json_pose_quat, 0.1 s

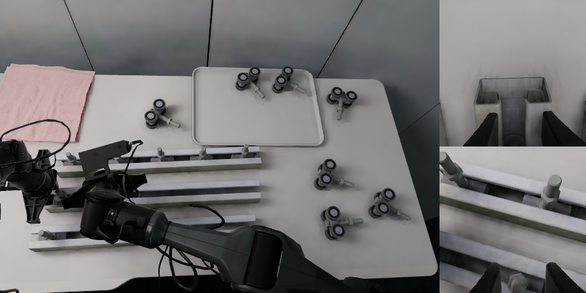R 269 202 133, 52 20 -83, 33 -94 -2, 29. L 264 348 54, 0 0 -100, 100 3 0, 30. Camera 28 22 843, 42 -9 -90, -3 -100 9
{"right": {"position": [0.269, 0.202, 0.133], "rotation": [0.059, -0.944, -0.158, -0.284], "gripper": 0.029}, "left": {"position": [0.264, 0.348, 0.054], "rotation": [0.001, -0.695, -0.719, 0.001], "gripper": 0.030}}

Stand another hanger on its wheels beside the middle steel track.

{"right": {"position": [0.305, 0.169, 0.134], "rotation": [0.056, -0.939, -0.180, -0.286], "gripper": 0.030}, "left": {"position": [0.259, 0.347, 0.043], "rotation": [0.008, -0.696, -0.718, 0.011]}}
